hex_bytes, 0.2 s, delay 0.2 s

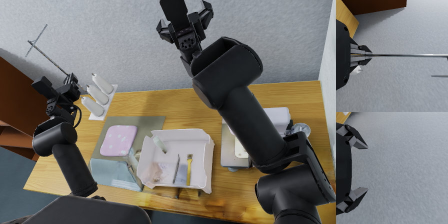R -109 352 585, -12 3 99, 99 0 12, 107. L -636 488 647, -12 8 99, 99 1 12, 7. Camera 823, -32 76 56, 92 39 0

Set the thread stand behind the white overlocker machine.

80080080080080080000082B93D7E777F7F9809FFF
